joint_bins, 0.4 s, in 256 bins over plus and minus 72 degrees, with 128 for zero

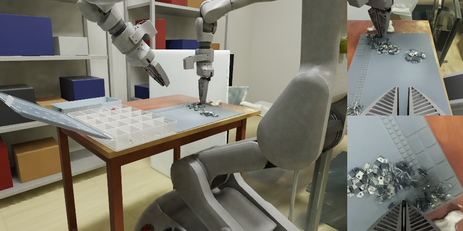R joints 12 -32 -116 -80 60 -63 36, 545 -194 26, 0 0 -100, 88 -47 0, 3. L joints 46 68 41 -108 -31 25 -71, 458 111 146, -1 -71 -71, -100 1 1, 15. Camera -235 683 260, 72 -64 -26, -66 -75 1

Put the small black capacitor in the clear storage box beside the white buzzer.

135 131 123 127 136 127 126 0 123 127 134 129 127 128 130 33
